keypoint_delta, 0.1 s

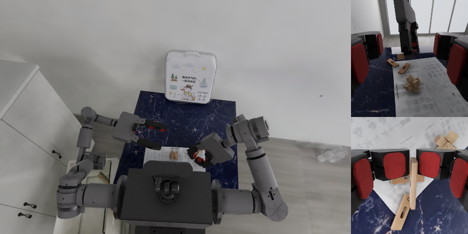R 126 1277 473, -55 84 0, -69 -45 56, 1. L -74 1102 548, 96 14 -25, -26 6 -96, 106. Camera 1333, 1 84 54, 100 -1 0

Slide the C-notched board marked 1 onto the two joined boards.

R500500500497498503503502497 L500500500
